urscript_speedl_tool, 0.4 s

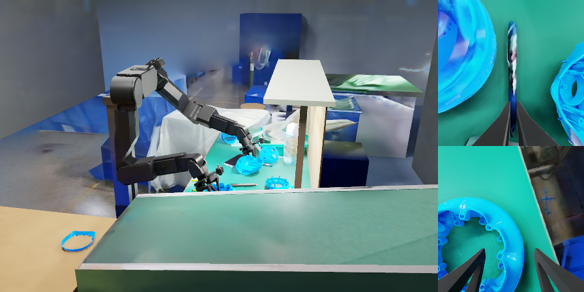R -20 777 1506, 50 84 -22, -44 2 -90, 59. L 189 798 1961, 37 88 -30, -43 -12 -90, 8. Camera 818, 0 34 94, 100 0 0

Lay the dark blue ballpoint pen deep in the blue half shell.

speedl(in_tool([0.065, -0.048, -0.083, 0.05, -0.07, -0.13]), a=5) # right
rq_move(102) # right
speedl(in_tool([0.052, 0.026, -0.103, -0.04, -0.03, 0.17]), a=5) # left
rq_move(255) # left
